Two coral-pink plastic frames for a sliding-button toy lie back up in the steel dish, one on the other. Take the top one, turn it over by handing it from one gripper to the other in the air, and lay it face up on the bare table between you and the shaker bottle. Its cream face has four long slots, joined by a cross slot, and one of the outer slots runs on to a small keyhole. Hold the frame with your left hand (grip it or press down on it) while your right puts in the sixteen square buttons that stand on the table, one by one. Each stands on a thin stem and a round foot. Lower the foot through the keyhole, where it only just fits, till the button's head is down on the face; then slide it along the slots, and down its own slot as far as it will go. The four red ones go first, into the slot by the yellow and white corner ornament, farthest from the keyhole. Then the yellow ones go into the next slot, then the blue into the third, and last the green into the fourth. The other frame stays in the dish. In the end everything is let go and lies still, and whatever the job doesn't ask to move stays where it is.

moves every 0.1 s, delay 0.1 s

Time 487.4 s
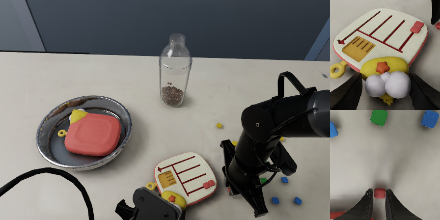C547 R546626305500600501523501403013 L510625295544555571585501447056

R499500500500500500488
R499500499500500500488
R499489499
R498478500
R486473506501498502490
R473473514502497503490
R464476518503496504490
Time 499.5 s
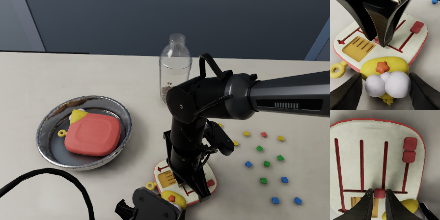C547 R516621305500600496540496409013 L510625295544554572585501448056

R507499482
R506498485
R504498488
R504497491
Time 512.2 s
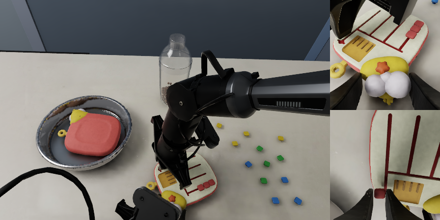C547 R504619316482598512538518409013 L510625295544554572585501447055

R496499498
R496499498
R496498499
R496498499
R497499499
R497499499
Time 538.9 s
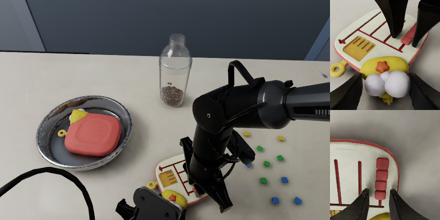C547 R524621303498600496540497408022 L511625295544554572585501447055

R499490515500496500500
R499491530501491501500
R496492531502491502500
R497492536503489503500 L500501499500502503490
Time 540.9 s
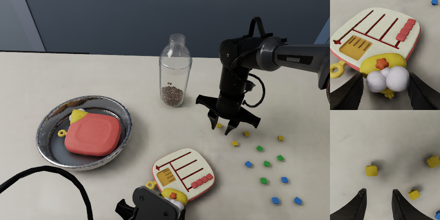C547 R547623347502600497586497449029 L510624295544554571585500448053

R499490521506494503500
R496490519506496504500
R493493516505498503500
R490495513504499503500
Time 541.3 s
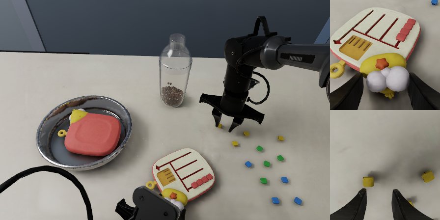C547 R549623349502600497588497453029 L510624295544554571585500447053

R489498513504499503500
R489498512503500502500
R489496512504500503500
R490495511504500503500
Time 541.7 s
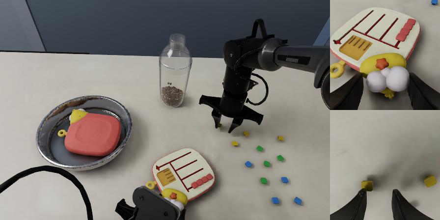C547 R549625350502600497588497453029 L510624295544554571585500447053

R490495510504500503500
R490494510504500503500
R490494510504500503500
R490495510504500503500
R491495509503500502500
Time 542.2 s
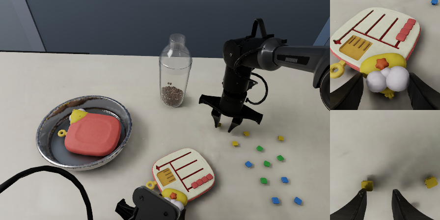C547 R549625350502600497588497453029 L510624295544554571585500447053

R492495506502500502500
R494496504
R496497502
R497497501
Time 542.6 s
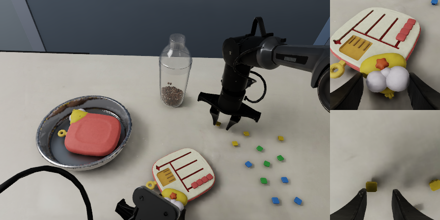C547 R548625352500600498588499453029 L510624295544554571585500447053

R498498500
R499498500
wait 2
R497495504502499500500
R495491508503498501500
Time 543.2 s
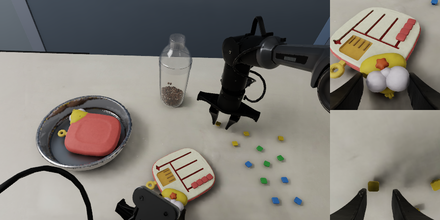C547 R547624352500600499588499453029 L510624295544554571585500447053

R495495508503498501500
R498500505
R500504502
R500504501
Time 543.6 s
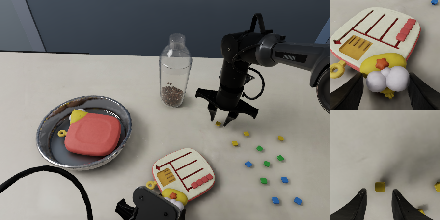C547 R546623354499600502589502454029 L510624295544554571585500447053

R501504500
R501504499
R501504499
R501504499
R501504499
R501503499
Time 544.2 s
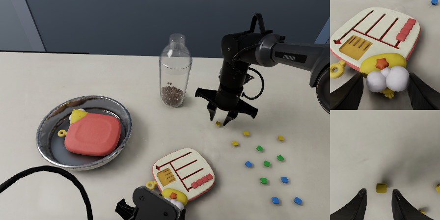C547 R546623354499600502589502454029 L510624295544554571585500447053

R501502499
R501502499
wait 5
R501504500
R502508500
R502507500
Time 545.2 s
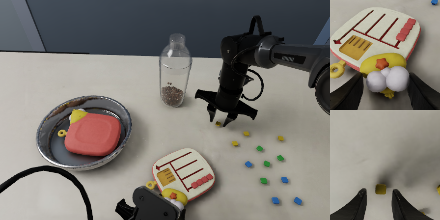C547 R546625354499600501589502455029 L510624295544554571585500447053

R502504500
R501501501500500500472
R501500501500500500472
R501500501500500500486
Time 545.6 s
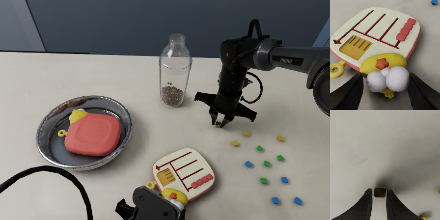C547 R546626354499600501589501455012 L510624295544554571585500447053

R501499501500500500488
R500499501500500500488
R500499501500500500488
R495491498500502501490
R490482496501504501490
R478480490501509503490
R467480483502513505490
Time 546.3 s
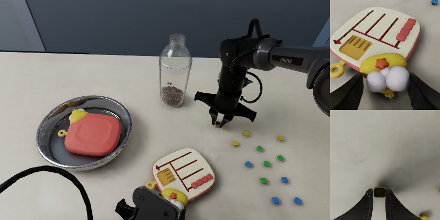C547 R545625353499600502588502453012 L510624295544554571585500447053

R466483482502513506490
R465487478501515506490
R464488478502516506490
R466488479502515506490
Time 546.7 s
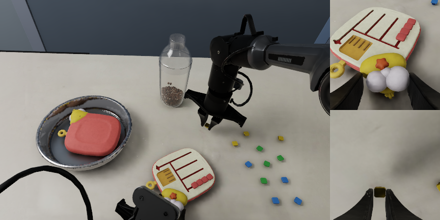C547 R534621346494600502580506440013 L510624295544554571585500447053

R465488477502515506490
R465488475502515506490
R466489475502515506490
R466492473502515506490
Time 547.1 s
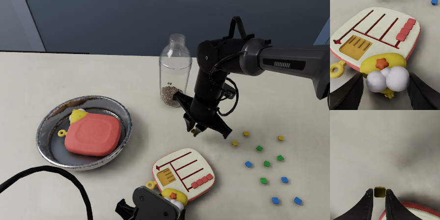C547 R523619339490599505570510429013 L510624295544554571585500447053

R466494471502516507490
R467495470502516507490
R469495470502515506490
R473495473502513505490
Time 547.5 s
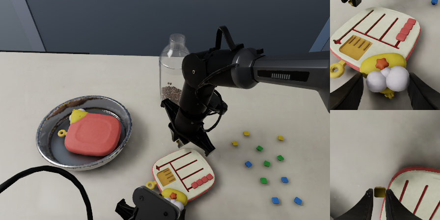C547 R513619329486599509558515420013 L510624295544554571585500447053

R478495476501511505490
R482496480501509504490
R487495485501507504490
R489496487501505503490
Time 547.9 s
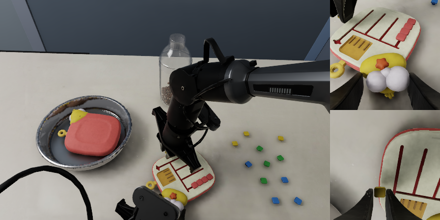C547 R508619323485598511550517415013 L510624295544554571585500447053

R491497489501504502490
R491498489501503502490
R492498490
R493497491
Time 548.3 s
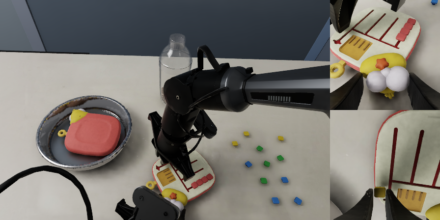C547 R505620320484598512548518414013 L510624295544555571585500447053

R494497491
R494497491
R495496494
R497496496
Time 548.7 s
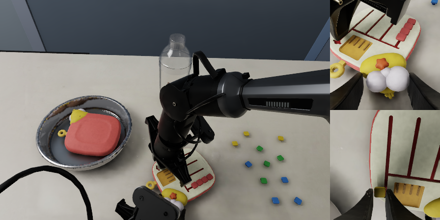C547 R503620318483598512547519414013 L510624295544555571585500447053

R498495498
R499495498
R499495498
R499495498
R499496499
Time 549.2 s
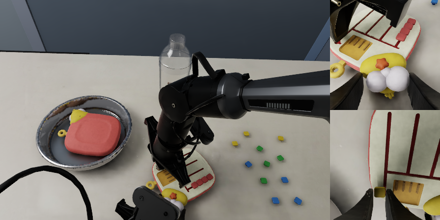C547 R503620317483598512547519414013 L510624295544555571585500447053

R499498499
hold
hold
R498500499
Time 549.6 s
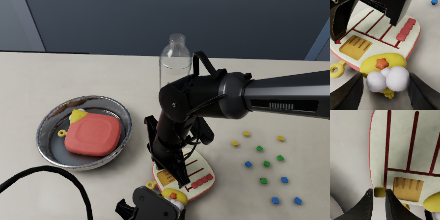C547 R502619317483598513546519413013 L510624295544555571585500447053

R496501497
R495501497
R496501497
R498502499
R499504500
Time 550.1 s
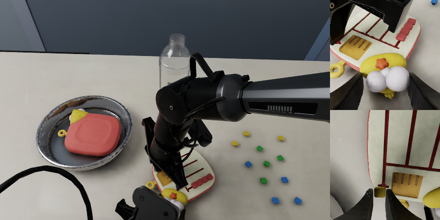C547 R501619316482598513546520413013 L510624295544555571585500447053

R500505500
R501505499
R504505497
R505505496
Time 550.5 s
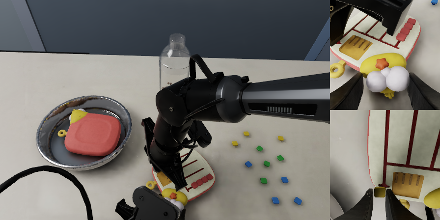C547 R501620315482598513546520413013 L510624295544555571585500447053

R506504496
R505501496
R505501496
R505502496
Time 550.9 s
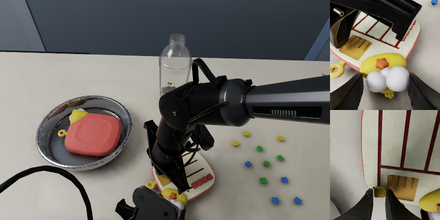C547 R503620314482597514546520413013 L510624295544555571585500447053

R503504497
R502505498
R501505499494500494490
R500506500489500489490
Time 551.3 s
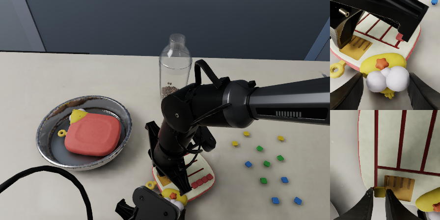C547 R503620314482597514546521413013 L510624295544555571585500447053

R501505501485500484490
R505505501484499482490
R508505502488499486490
R511505502493500491490
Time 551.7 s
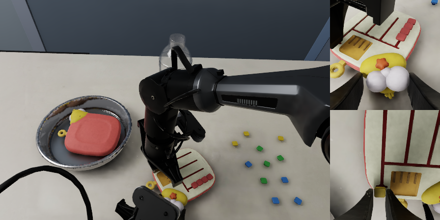C547 R501620315496600500548502413013 L510624295544555571585500448053

R511505502496500495490
R511505503498500496490
R510505504498500497490
R508505503498500497490
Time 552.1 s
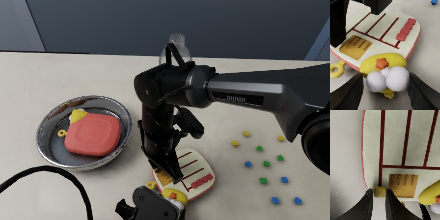C547 R502621315498600498548499412013 L510624295544555571585500448053

R507505502498500498490
R507504502
R507505502
R507505502
R507504502
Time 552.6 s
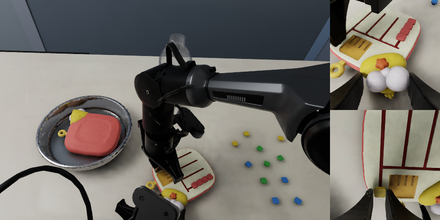C547 R502621315498600498548499413013 L510624295544555571585500448053

R506504502
R506504502
R506504501
R505504501
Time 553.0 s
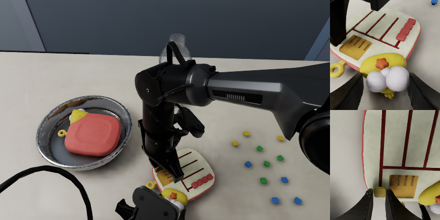C547 R502621316498600496548498413013 L511624295544554571585500447053

R505503501
R504503501
R503502500
R503502500
R503502500
R502502500
R502502500
R502502500
R502502500
R502502500
R502502500
R502502500
R502502500
R497500498
R492499497
R492499497
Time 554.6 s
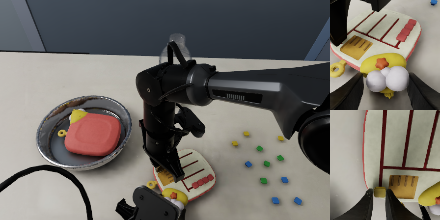C547 R503621316499600496548497412013 L511624295544554571585500447053

R493497497
R493494497
R493493497504500504490
R493491498506500507490
